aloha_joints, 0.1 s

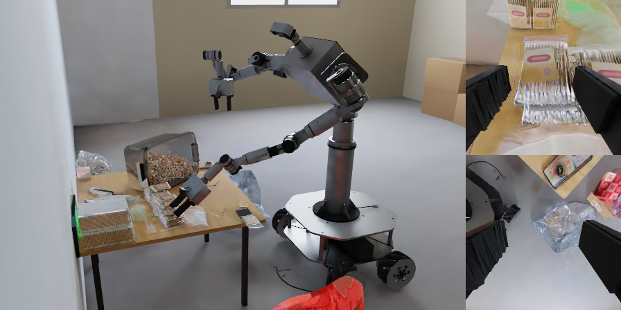R joints 157 -19 -67 -114 90 139 9, 247 -479 331, -8 1 -100, 64 -77 -6, 72. L joints -9 98 -77 -14 53 38 -78, 673 154 73, 76 3 -64, 4 -100 0, 64. Camera 988 1742 901, -32 -88 -34, -94 34 0
[-0.161, 1.715, -1.348, -0.241, 0.921, 0.659, -1.357, 0.90, 2.738, -0.331, -1.176, -1.985, 1.568, 2.423, 0.162, 1.00]

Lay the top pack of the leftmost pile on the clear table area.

[-0.160, 1.713, -1.347, -0.256, 0.916, 0.660, -1.343, 0.89, 2.738, -0.331, -1.176, -1.985, 1.568, 2.423, 0.162, 0.99]
